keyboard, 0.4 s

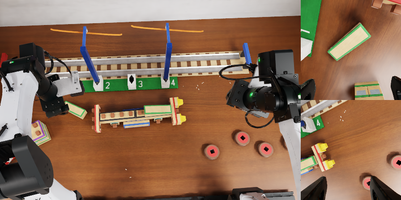R 238 642 262, -12 92 38, 92 25 -30, 48. L -297 765 303, 6 100 7, 38 4 -92, 82. Camera 899, 0 93 37, 100 0 0

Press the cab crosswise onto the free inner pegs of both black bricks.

L> a43 s21 k1 q2 j1
